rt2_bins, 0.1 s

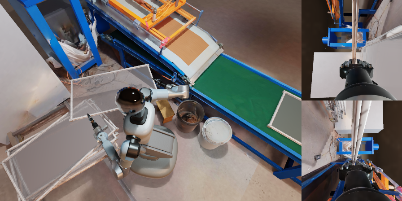R 12 -678 549, 91 -41 -2, 2 -1 100, 20. L 559 -119 547, 76 -65 -3, -3 2 -100, 27. Camera -175 440 1947, 10 -51 -85, -98 -18 0

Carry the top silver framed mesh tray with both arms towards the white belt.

0 110 123 128 128 128 120 255 123 109 128 128 128 120 255
